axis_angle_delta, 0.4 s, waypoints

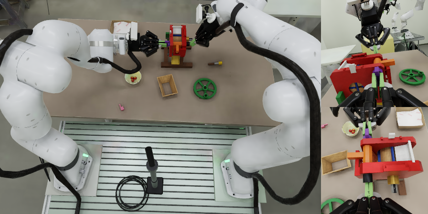R 492 -148 180, -7 64 -77, 100 3 -7, 0. L 486 -17 176, 3 -100 0, -100 -3 -7, 8. Camera -204 -17 1076, 38 0 -92, 4 -100 1

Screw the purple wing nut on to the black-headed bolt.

right position: 0.0 0.0 0.0; rotation: -0.59 -0.32 0.74 0.1; gripper: 0.0
left position: 0.1 0.0 0.2; rotation: -0.92 -0.37 0.15 0.4; gripper: 0.0
